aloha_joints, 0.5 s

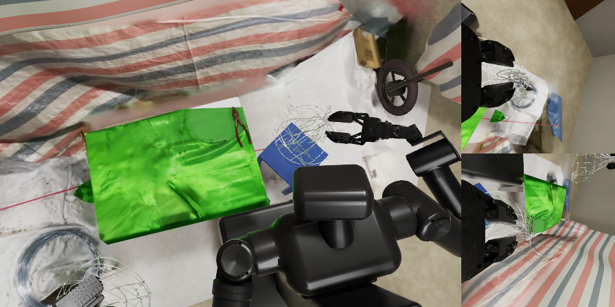R joints 42 -43 -35 -146 -17 17 54, 322 -197 254, 45 74 -50, 89 -31 34, 34. L joints 87 20 96 -128 146 1 89, -70 711 338, -30 54 -79, 87 50 1, 41. Camera 78 220 1216, 23 -6 -97, -24 -97 0
[1.515, 0.353, 1.667, -2.241, 2.540, 0.022, 1.562, 0.50, 0.726, -0.759, -0.606, -2.546, -0.304, 0.295, 0.947, 0.41]

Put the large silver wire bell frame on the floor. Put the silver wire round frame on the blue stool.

[1.531, 0.171, 1.227, -2.315, 2.262, -0.120, 1.260, 0.00, 0.873, -0.608, -0.492, -2.497, -0.118, 0.177, 0.796, 0.22]
